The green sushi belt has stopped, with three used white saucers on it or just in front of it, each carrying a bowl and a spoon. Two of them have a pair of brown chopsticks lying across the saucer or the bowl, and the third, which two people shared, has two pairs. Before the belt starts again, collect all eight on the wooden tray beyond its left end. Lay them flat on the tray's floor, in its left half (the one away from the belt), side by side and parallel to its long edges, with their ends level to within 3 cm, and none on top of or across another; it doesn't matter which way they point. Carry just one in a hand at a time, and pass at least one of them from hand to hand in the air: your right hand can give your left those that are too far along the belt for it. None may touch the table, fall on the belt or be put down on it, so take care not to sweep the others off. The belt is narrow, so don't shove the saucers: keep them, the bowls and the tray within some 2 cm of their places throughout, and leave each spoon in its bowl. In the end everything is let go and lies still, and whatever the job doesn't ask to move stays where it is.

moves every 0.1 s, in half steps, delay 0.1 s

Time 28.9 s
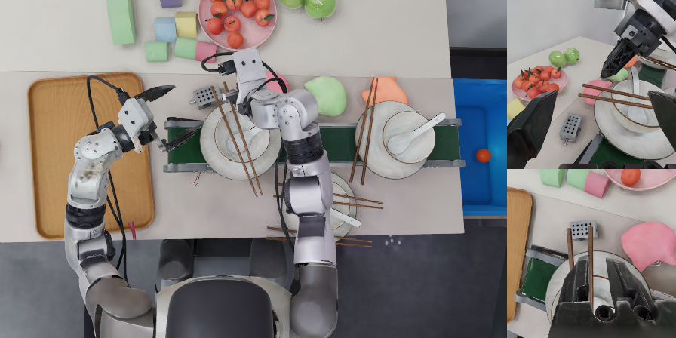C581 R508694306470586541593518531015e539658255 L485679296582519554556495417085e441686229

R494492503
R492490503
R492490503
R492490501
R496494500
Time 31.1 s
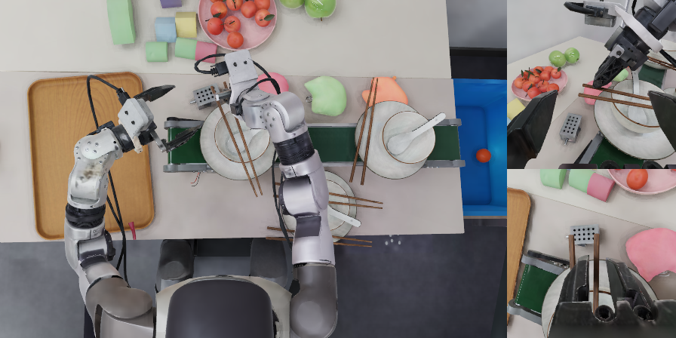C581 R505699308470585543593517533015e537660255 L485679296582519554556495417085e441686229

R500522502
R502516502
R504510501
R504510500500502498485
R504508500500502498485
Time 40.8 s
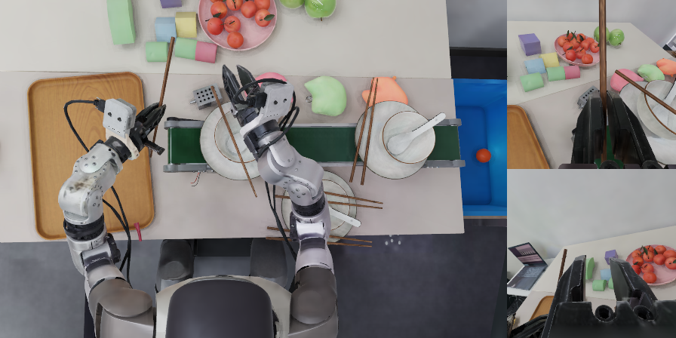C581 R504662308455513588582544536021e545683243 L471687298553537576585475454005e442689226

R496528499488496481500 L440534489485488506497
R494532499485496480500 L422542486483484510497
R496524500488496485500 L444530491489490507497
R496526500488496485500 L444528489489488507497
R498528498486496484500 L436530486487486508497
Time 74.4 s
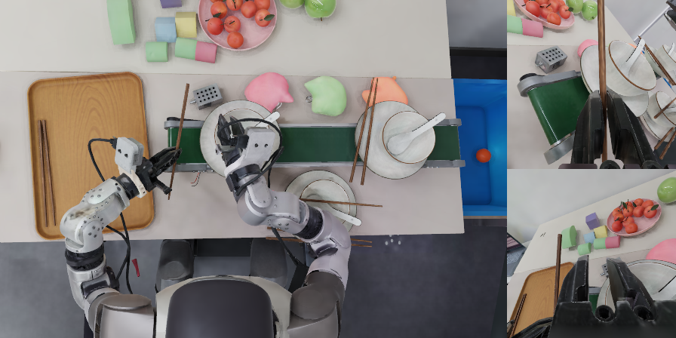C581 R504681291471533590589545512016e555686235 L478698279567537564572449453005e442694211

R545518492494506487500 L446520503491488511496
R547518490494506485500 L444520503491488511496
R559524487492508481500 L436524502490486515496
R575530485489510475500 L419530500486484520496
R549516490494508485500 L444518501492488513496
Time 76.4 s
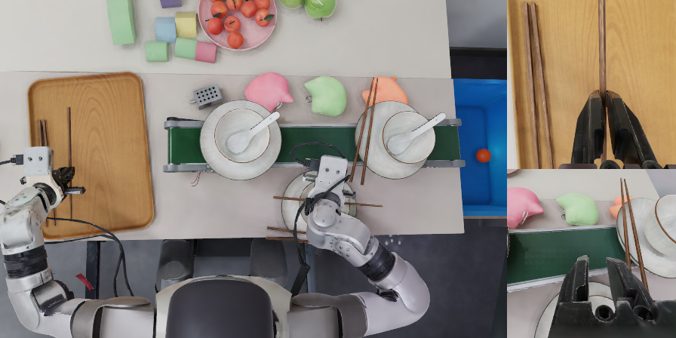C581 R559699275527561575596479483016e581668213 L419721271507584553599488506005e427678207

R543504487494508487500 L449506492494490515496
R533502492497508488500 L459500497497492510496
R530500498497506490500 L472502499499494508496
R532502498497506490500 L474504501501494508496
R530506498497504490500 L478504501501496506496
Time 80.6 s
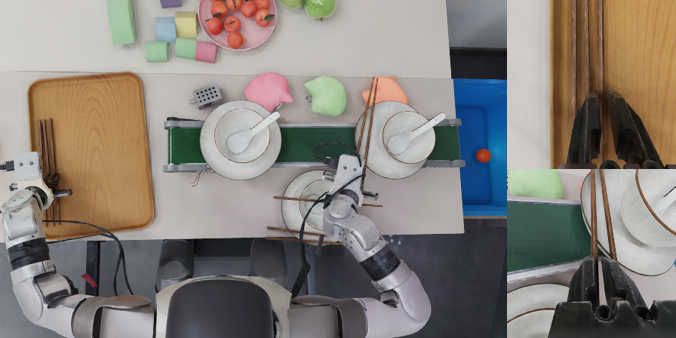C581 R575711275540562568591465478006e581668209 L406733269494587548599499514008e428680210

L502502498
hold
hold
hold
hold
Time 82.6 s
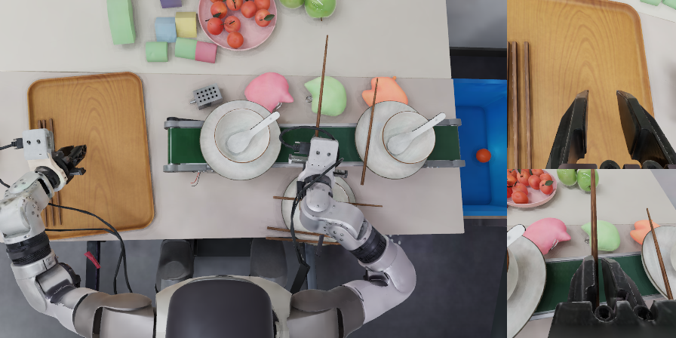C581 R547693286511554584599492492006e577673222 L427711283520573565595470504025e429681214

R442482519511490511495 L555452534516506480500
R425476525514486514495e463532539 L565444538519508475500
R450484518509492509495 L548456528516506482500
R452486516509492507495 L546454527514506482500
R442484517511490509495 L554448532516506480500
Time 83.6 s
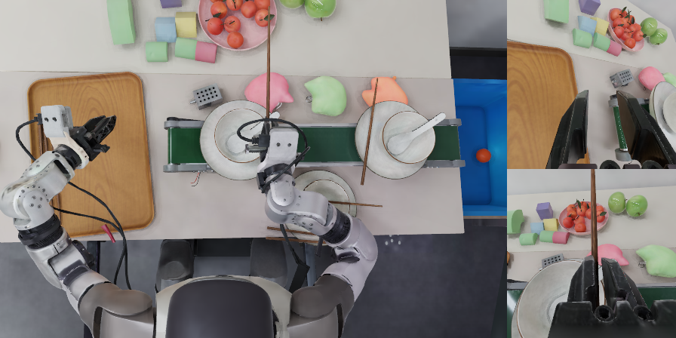C581 R520686294487539591599512508006e564682233 L448693296542550576584447489025e434683224

R441484513509490509495 L549452520512508482500
R441484509511490509495 L549450518512508482500e504494516
R433482508511490511495 L555442519514508480500e504492518
R416476508514486514495 L568430526517510476500
R440482507511490509495 L553444520514508480500
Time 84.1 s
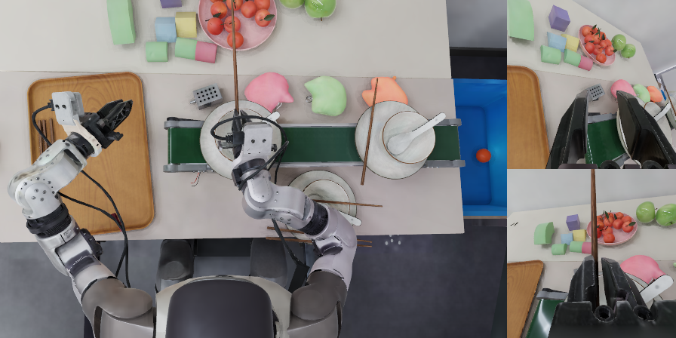C581 R507683296477532592596521516006e556684237 L457684300549539578577439482025e437683229

R440482503511490509495 L550444516510510481500
R430478503513488510495 L554436515512510480500
R420474502514486512495 L561432517511510478500
R438478502513490508495 L550446512510508483500
R448482500511492507495 L541452509508508485500
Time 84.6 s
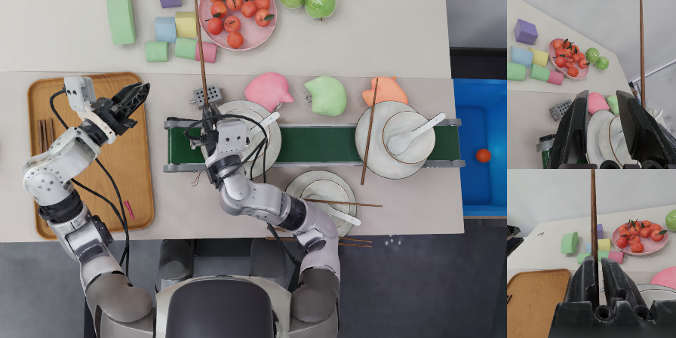C581 R492679297467522592592529526006e547686240 L468672305557525578567430474025e442682235

R453482498511492505495 L537456507508508487500
R455482497509492505495 L537458505507508489500
R463484496509492505495 L533464504507508489500
R467486496508492503495 L531468502507508491500
R473486495508494503495 L526472501505506493500e522498517
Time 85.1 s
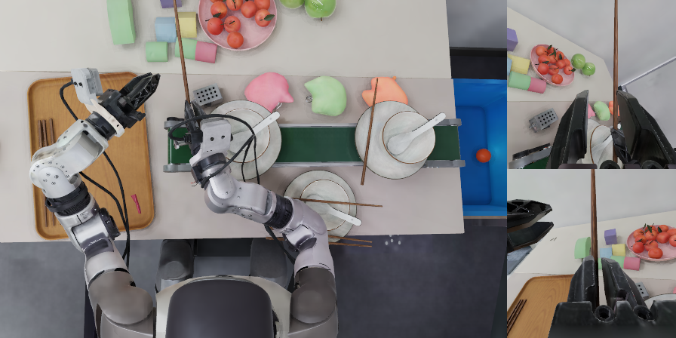C581 R486678297464518591590532530006e542686241 L472666306560520578562428471025e445681238

R477488495506496501495 L525478505505506495500e523496519
R483490496 L521484507503506496500
R487490496 L516492512
R489490495 L522490511
R487490496504496500495 L521490507
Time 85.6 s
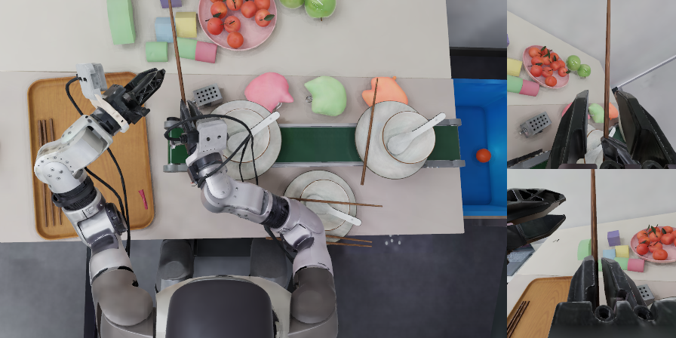C581 R484678298463516591590532531006e541686241 L474665308561518577560426470025e447681240

R487488496504496500495 L519488504
R491492495 L516486500
R496496497 L514486500504504500500
L514486500504504500500
L514486498504504500500
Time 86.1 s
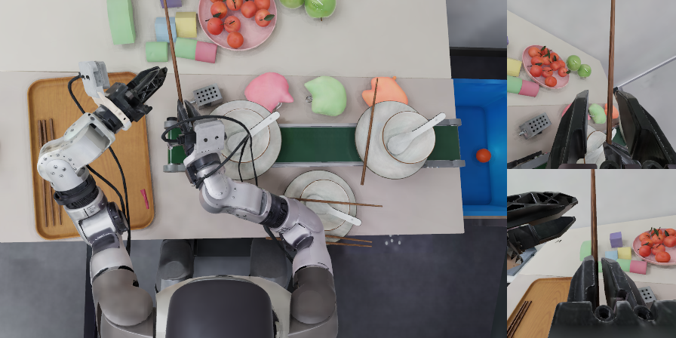C581 R483676297462515591589532532006e541685241 L475665309561518577560426469025e448681241

L512490499
L508492499
L506494499
L504496498
hold
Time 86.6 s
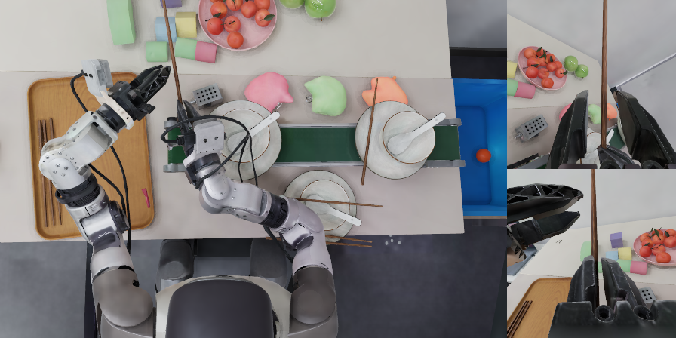C581 R482676297461515591589532533006e541685242 L476664309562517577560426468025e448681241

hold
hold
hold
L505502507
L510502515
L510504519
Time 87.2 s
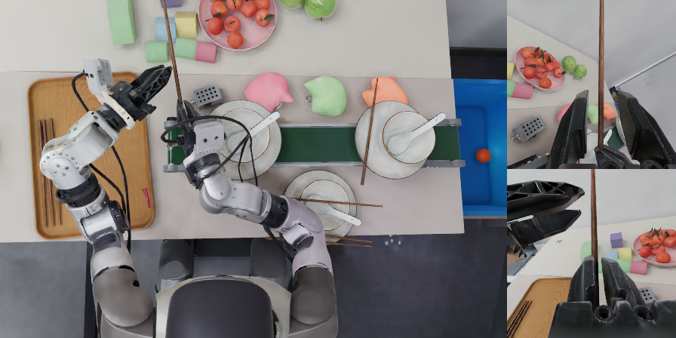C581 R483676297461515591589531533006e541685242 L478663309563516576559426467025e449681242

L506506513
L506504513
L508504513
L508504515
L508504515
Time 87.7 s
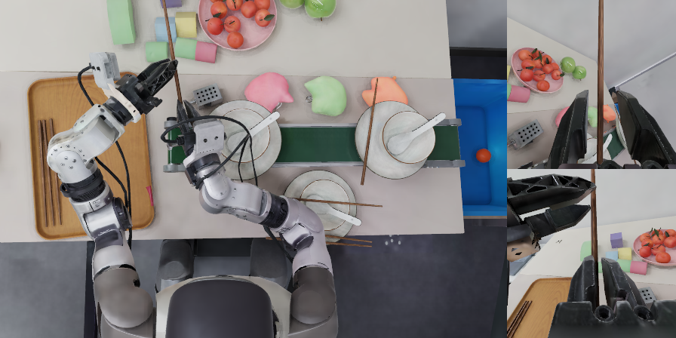C581 R483676297461515591589531533006e541685242 L480664312563516576559426467025e450679243

L506502513
L503504508
L499504504
L498502502500500500475
L498502502500500502475
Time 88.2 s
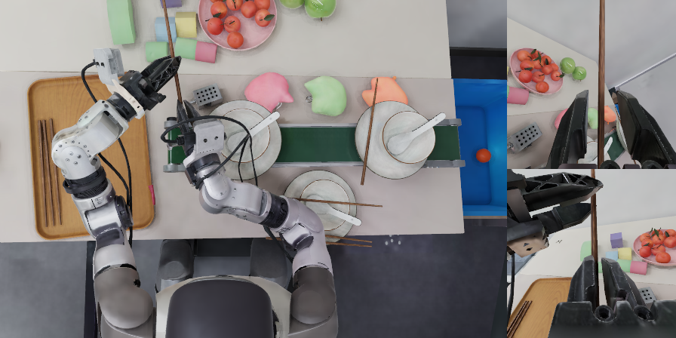C581 R483676297461515591589531533006e541685242 L481664313563516576559426467019e451679244

L498502502500498502489
hold
hold
hold
hold
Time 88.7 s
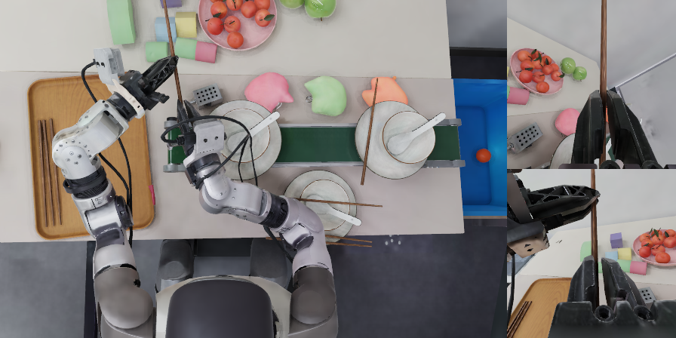C581 R483676297462515591589532533006e541685242 L481664314562516576559427467005e451679244

hold
hold
hold
R500502500500500500514
R498502500500500500513
R500502500500500500509
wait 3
R511500489 L491502505
R517498476 L479504511
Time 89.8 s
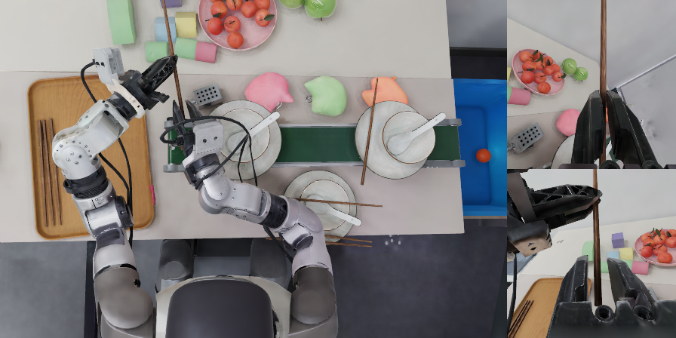C581 R482676296461515591589532533017e542686241 L480664314563516576559426467005e450679243

R540502469497504494500 L457524507495498509497
R557512471495506489500 L444536501492496513497
R571520485490508483500 L440548487488496518497
R572522495490510483500 L441558479486496520497
R573524501490510483500 L442558473487496522497
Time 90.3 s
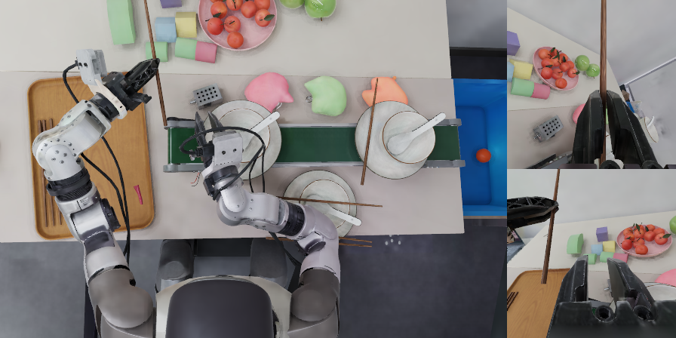C581 R496679292468522592593524526017e550686238 L469672313559526576566430473005e444677241

R576526497490510483500 L442554471487494522497
R576526495490510481500 L442552469487494522497
R576524493488512481500 L442552469487494522497
R550514494493508489500 L457532481492496515497
R551514490493508489500 L459532479492496515497
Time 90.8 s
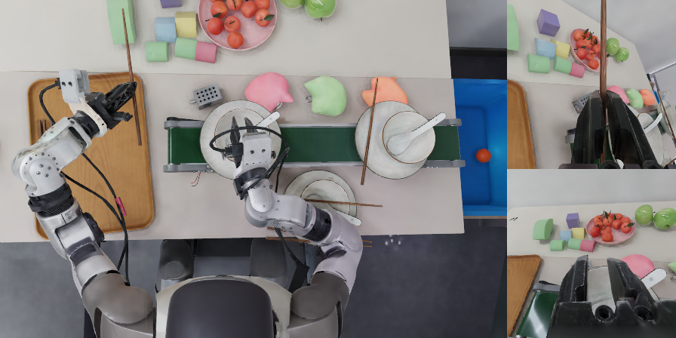C581 R510685292479532592598513518017e560684234 L459683307552541575576438481005e438678235

R563520486490510485500 L450540472488494520497
R579524484490512481500 L437550463487492524497
R551514488493508489500 L457532477492494515497e474492471
R551512486492508487500 L457530475492494515497e474488471
R560516482490510483500 L452532472490494515497
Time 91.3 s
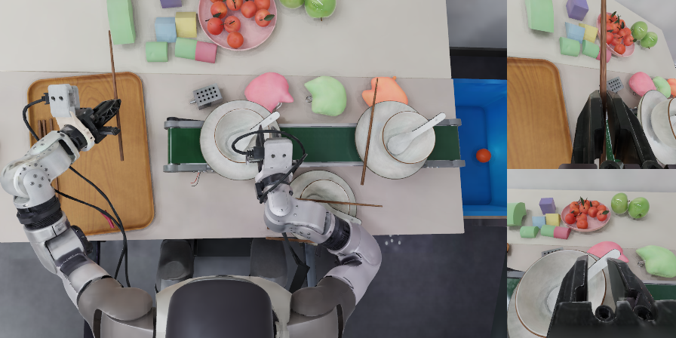C581 R524689289489540591599503510017e568681229 L449692301542554572585448489005e433677228

R578522478489514479500 L441542463486492520497
R551512486492508487500e521492473 L457526477492494515497
R551510486492508487500 L452528474490494517497
R562514482490510483500 L445534466488492520497
R578520476487514477500 L432542458485490524497
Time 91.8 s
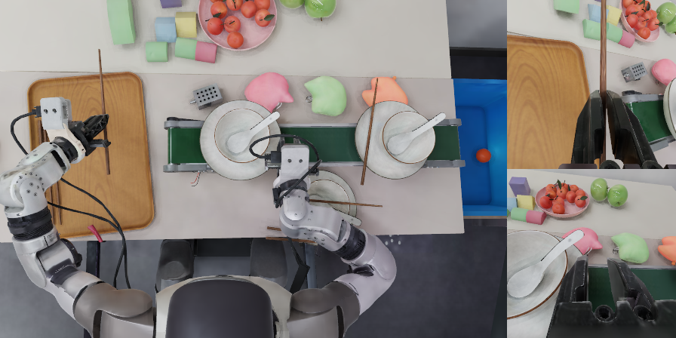C581 R536693285501547588600492503017e573678224 L441700295535565568590457495005e430676224

R548510484492510487500 L452524474492492517497
R548508484492508487500 L448522474492492519497
R560510478490510483500 L443530465489492522497
R573514473487514477500 L430538456485490526497
R569510469487514477500 L430536454485490526497
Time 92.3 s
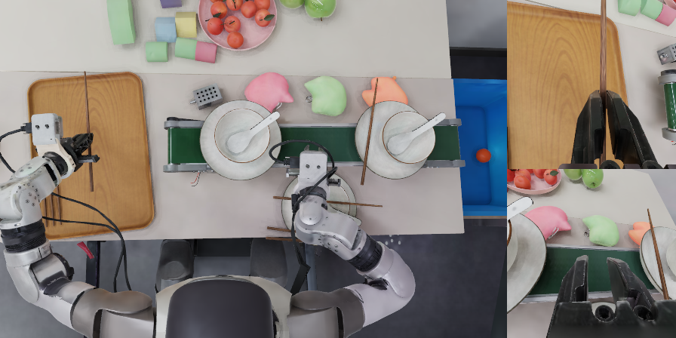C581 R551697280517554583597477496017e579672217 L430709286521577561596471504005e427675217

R570508467487514477500 L428536455485490526497
R572508467487514477500 L428534453485490526497
R567506468489514479500 L432534456487492526497
R557504471490512481500 L439532461489492524497
R547500476492510485500 L448526468490494519497
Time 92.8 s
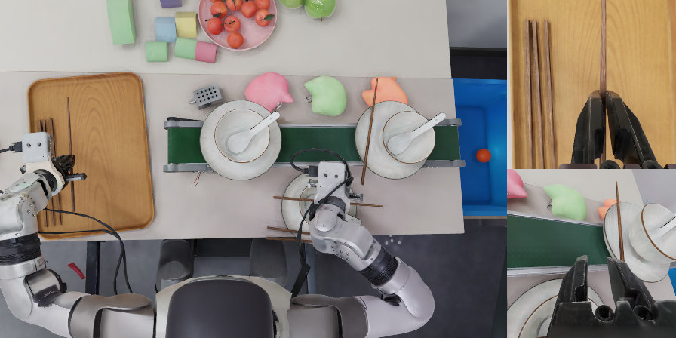C581 R565700272534558574591460490017e582666211 L419719276505585552599488510005e425674212

R540498481494508487500 L452520472492494517497
R529498486497506490500 L459514477494494513497
R523500493497504492500 L464514482495494511497
R522502495497504492500 L468514486497494510497
R524504495497504492500 L470514486497494510497
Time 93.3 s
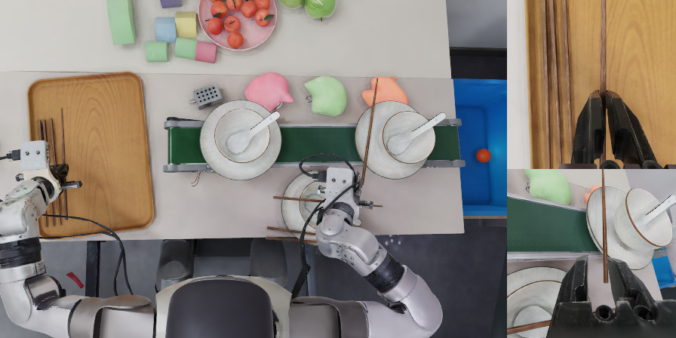C581 R570701269539559571589455488017e583663208 L415723272500587549599494511005e425674210

R526504495499504492500 L474514487497494508497
R526504495499504492500 L474514487497494506497
R524500497499504492500 L474514485497494506497
R524502497499504492500 L474514487497496506497
R520500498499504494500 L478510489497496506497
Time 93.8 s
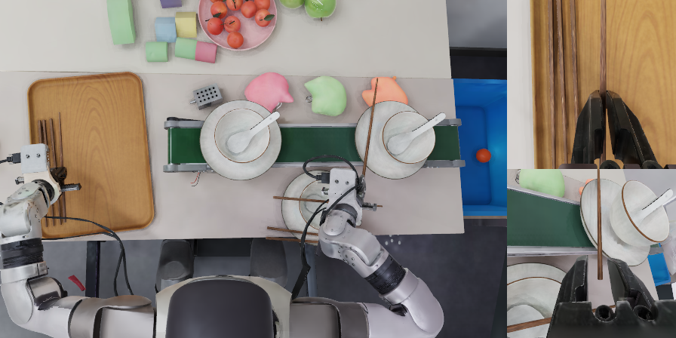C581 R573702268542559569587452488017e583662207 L413726271497588548599497512005e425675210

R516498498 L481504490499496506497
R510498499 L483498494500496504497
R510498499 L481496494500496504497
R510498499 L481496494500496504497
R510498499 L481496494499496504497
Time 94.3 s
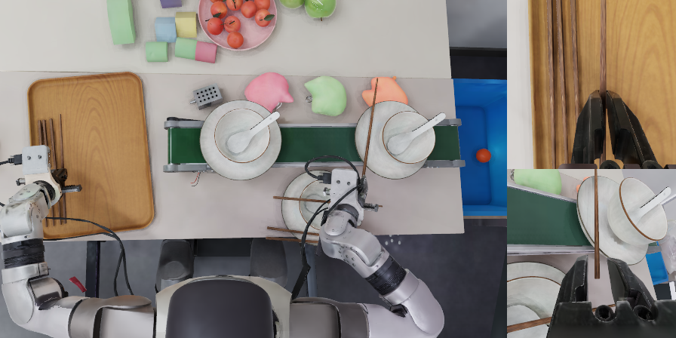C581 R574703268543559569587452487017e583662206 L413728271496588547599497512005e426675209

R508498501 L485496494
R506498501 L489498495
L494496499
L496498500
hold
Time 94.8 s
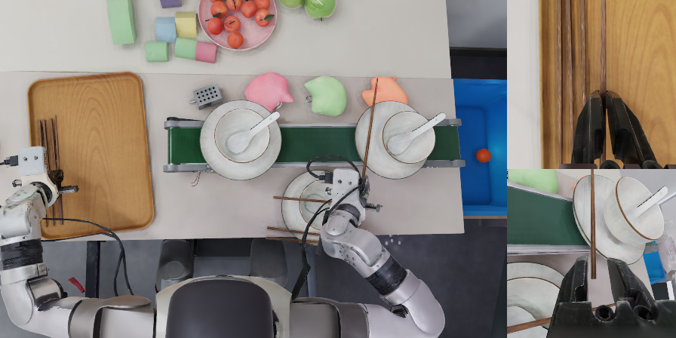C581 R575702268544558568586450486017e583662206 L411727270494588547599499514005e425675209

hold
hold
hold
R502504502 L500504500
R504506503 L500510500
R509512507502500498500 L500516500
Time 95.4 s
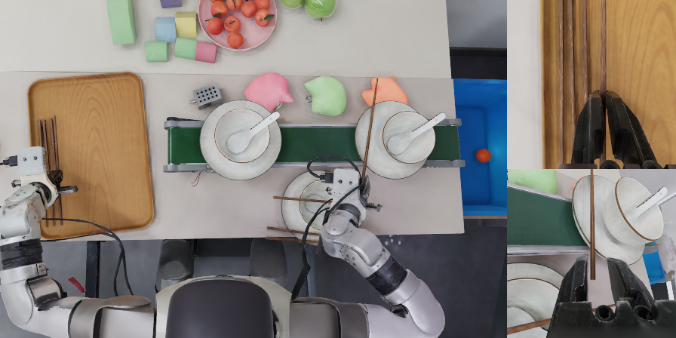C581 R576702268545557569585450486017e583662206 L410728270494589546599500514005e425675209

R511520507 L502522502
R511524509 L502524502
R511522509 L502524500
R507516505 L502518500
R507514505 L502514500
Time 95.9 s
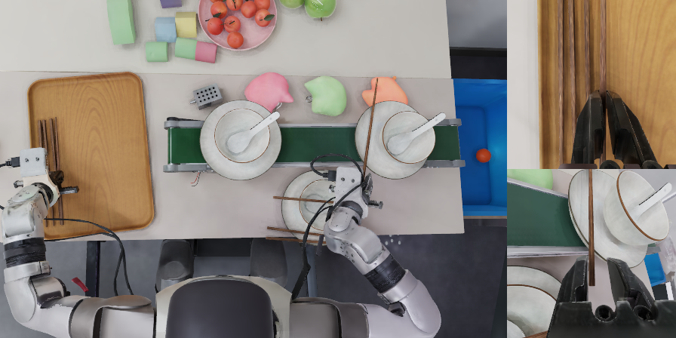C581 R579706269545557569585449486017e583664206 L410731270494588546599500514005e426676210

R505514507 L502510500
R505516507 L502510502
R503514506 L504510501
R502514504 L504510500
R503514506 L502508500
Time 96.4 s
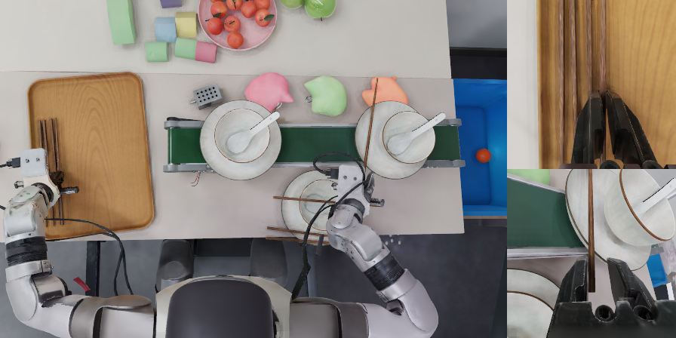C581 R580709270545557569585449486017e583665206 L409732270493588546599500514005e426676210

R503510506 L502506500
R500506502 L504506500
R496502500 L506504501
R496502500502498502482 L506504501502500500514
R496502500500498502482 L504504501502500500505
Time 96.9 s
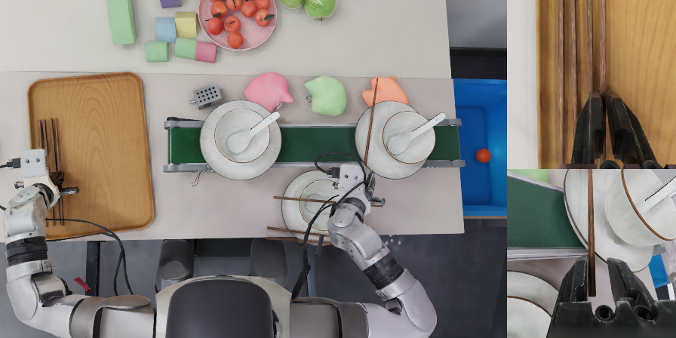C581 R581710271545556569585449486006e582666206 L409733270494588546599499514008e426677210

R496502500500500502495
R496502500500500502495
R496502499500500500495
hold
hold
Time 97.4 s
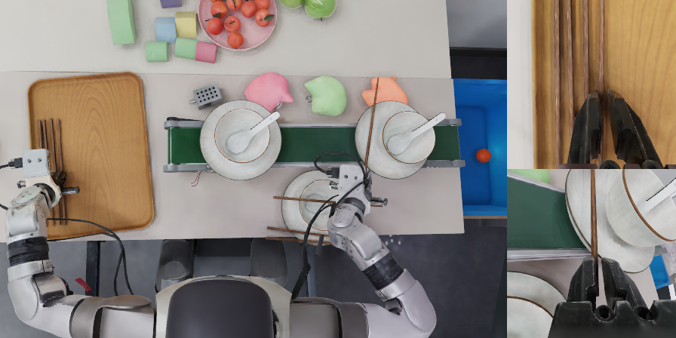C581 R581710271545556569585449486006e582666206 L410733270494588547599499514008e427677210

hold
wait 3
R500480500 L502482502
R500460500 L504464503
R489440505503498506495 L526446517505502493500
R477432513507496509495 L544434531513504488500
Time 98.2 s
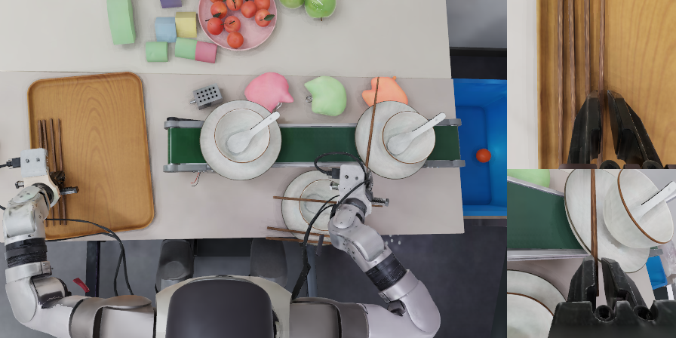C581 R580706271544556570585449487006e583664206 L410730270494588547599500514008e426677210

R462448517510492515495 L559442539516504486519
R456466520510490519495 L564450544518504486519
R452476522511488521495 L568456546518504484510
R468484518508492515495 L548470532513504488500
R464486519510492515495 L548470528513504488500
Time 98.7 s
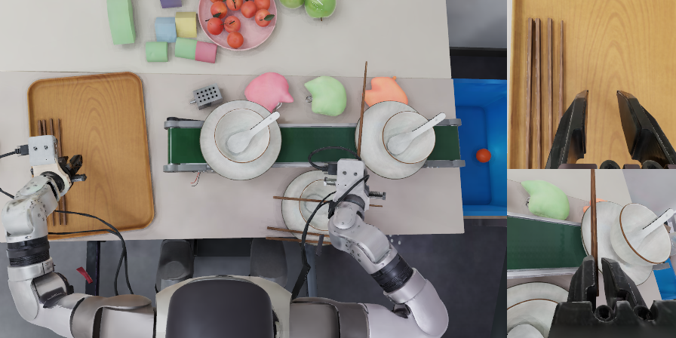C581 R572698275533557576591460491006e584660207 L422720278502582557599489512026e427678211

R456486520512490517495 L557464533514504486500
R446486521513486521495 L572456541518506484500
R466490514508490515495 L550468530513504488500
R466488516508490515495 L552468526513504488500
R458484519510490517495 L560460529517504488500
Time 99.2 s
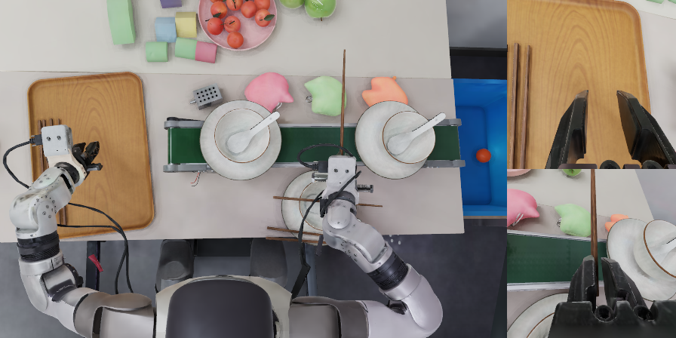C581 R562696278518555582596473497006e583663209 L432714285509576565597480510026e430682214

R446480521513486521495 L575452537520508483500
R463488513508490513495 L552462526515506488500
R463486513510492513495 L551464522513506488500
R456482516512490517495 L561458525515506488500
R446478519513486521495 L576448531520508483500
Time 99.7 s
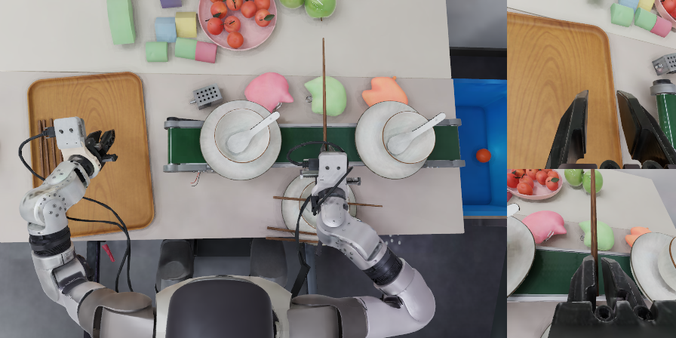C581 R551693282503550587599487504006e582667211 L444706291517567572595470505026e434685218

R467484512508490513495 L555460519515506488500
R465482512508490515495 L555458517513506488500
R457480513510490517495 L563450520517506488500
R446474517513486521495 L577442523520508483500
R465482510510490513495 L554458513515508488500
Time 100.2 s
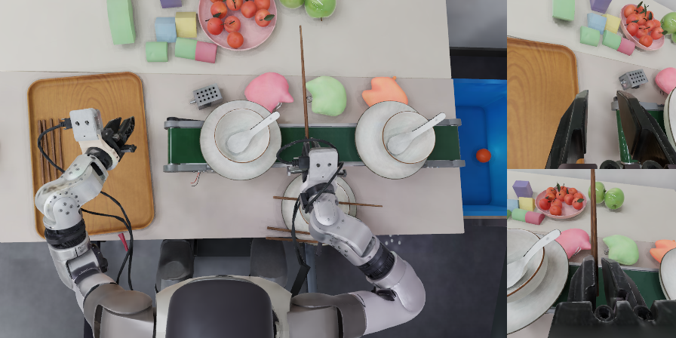C581 R541689285489543589599499513006e580671214 L455697296524556579592461500026e439688222

R465482510508490515495 L556456511513508488500
R457476511510490519495 L564450512515508488500
R445472513513486523495 L578438514518510484500
R467482510508492513495 L560456509513508490500
R465480508508492513495 L559454505511508491500
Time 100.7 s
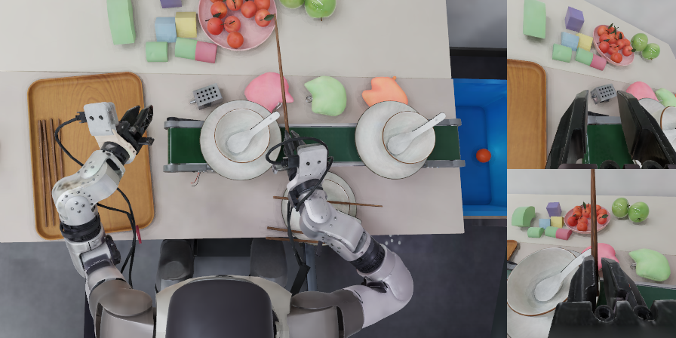C581 R532685287476536590597510522006e577675217 L465689299529547583589454495026e444690226

R459476509508490517495 L565446504513508488500
R447470511511486523495 L579434504516512484500
R467480510508492515495 L559454501513510488500
R467478508508492513495 L558452499511510491500e537500526
R459474509510490517495 L564442496513510488500e544498531
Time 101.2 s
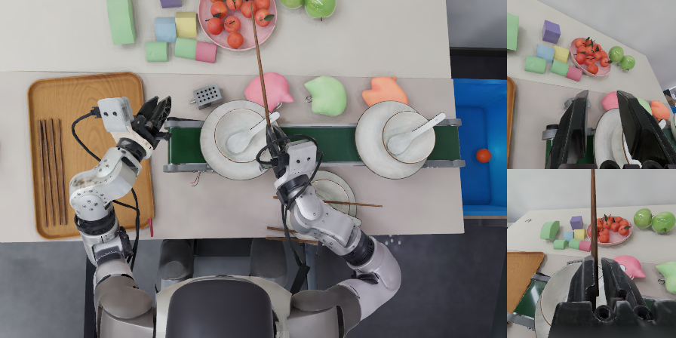C581 R523681288465527590593520530006e574679221 L474679300534537586584447490026e449691231

R447466509511486521495 L574428495516512486500
R465478506508490515495 L550450494511508493500
R465478506508490515495 L553450491511510491500
R459472507508490517495 L561442488511512491500
R452468506508488519495 L567432488513512488500
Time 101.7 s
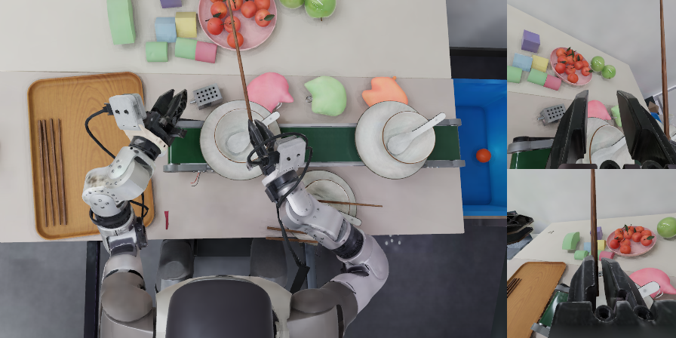C581 R512675289453515587586531541006e569682225 L484667301539526588579440483026e457690236

R464476504508490513495 L555448487511510491500
R472482503505492511495 L547458486507510493500
R474482505505494511495 L543462487507510495500
R476480505505494511495 L545460486507512495500
R480484504505496509495 L541468487508510497500
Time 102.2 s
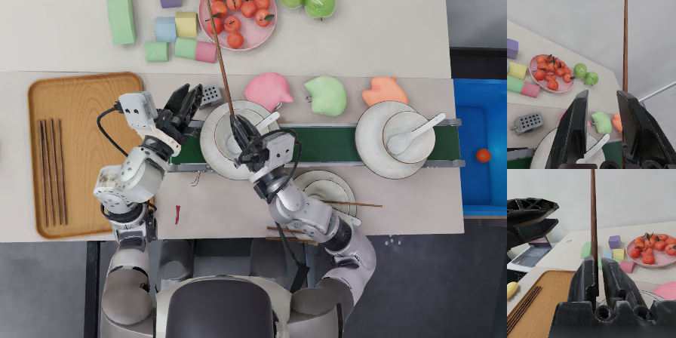C581 R505671290446507584580537548006e565684228 L490658300541520589574436480026e462688240

R484486502505496507495 L537472487506510497500e526490513
R488488501505496505495 L533478488506510499500e524492511
R492490503 L528484497506508501500
R496492502 L525490503504508503500
R496492502 L527492507504506501500
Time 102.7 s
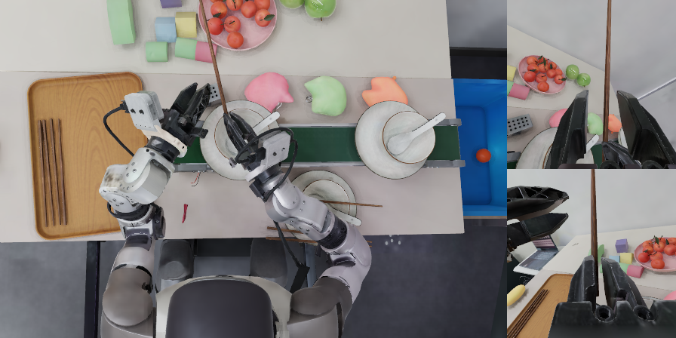C581 R503670290444504583577538550006e564685229 L493656300543517589572435478026e465687242

R498492500 L529494508504508501500
R498494500 L527494503504508503500
R498496500 L524492499504508503500
L523490493504508503500
L523490493504506503500
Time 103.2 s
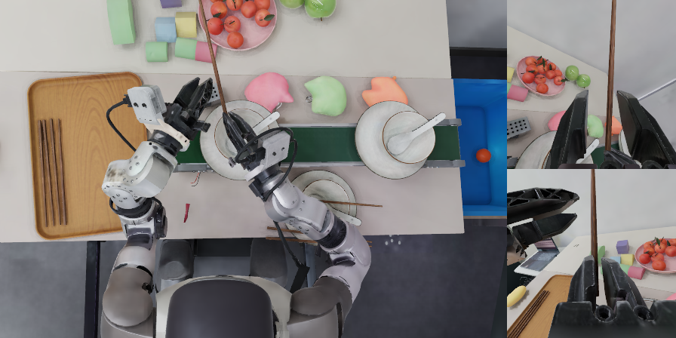C581 R503669290444503583577538551006e564685229 L494656302543517589572434478026e465686242

L523488493504508503500
L521488493504508503500
L517492494502506502500
L511498495
L508498497
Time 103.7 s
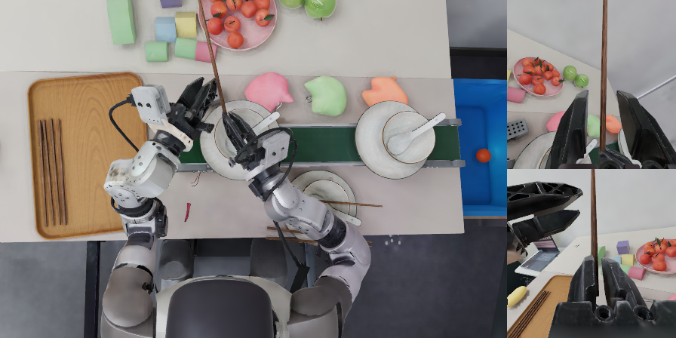C581 R503669290444503583577539551006e564685229 L496655301545517588573436475026e466686243

L504496498
hold
hold
hold
hold
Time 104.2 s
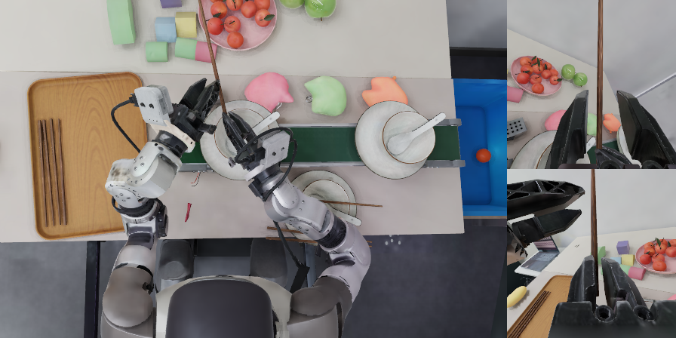C581 R503669290444503583577539551006e564685230 L496655301545517587572436475026e466685243

L503502510
L506502517
L507506521
L502506516
L502506514
L504504516
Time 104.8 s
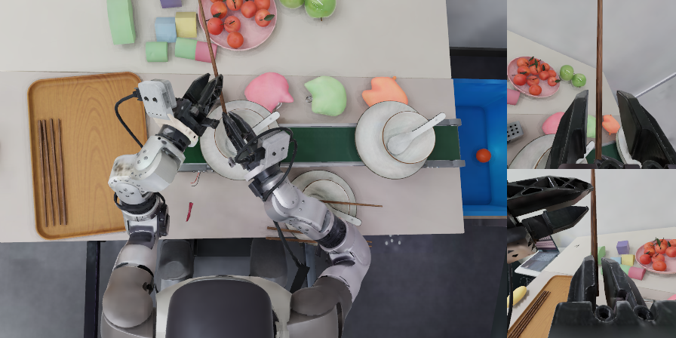C581 R503669290444503583577539551006e564685230 L498655303546516587572435474026e467685243

L504506518
L504506518
L502504514
L501502508
L500502504
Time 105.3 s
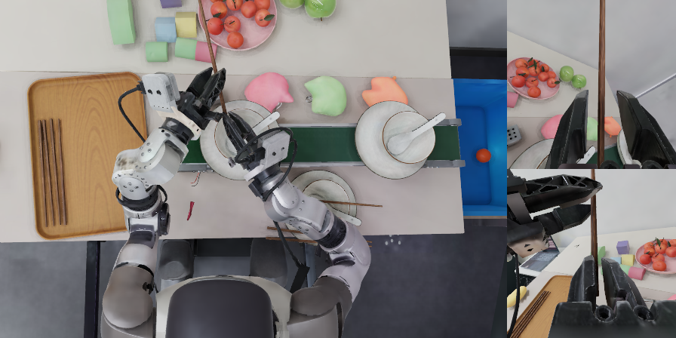C581 R503669290444503583577539551006e564685230 L499656306546517587572435474026e467684244

L498502502500498502475
L498502502500500502475
L498500502500500500488
hold
hold
